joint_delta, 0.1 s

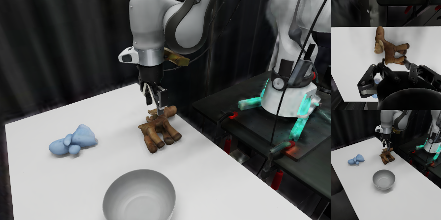R joints -14 9 -10 -144 2 154 -26, 423 -185 112, -1 0 -100, -3 100 0, 71. Camera 699 365 519, -41 -72 -56, -85 52 -5

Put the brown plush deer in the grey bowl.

R499518503498503524496501
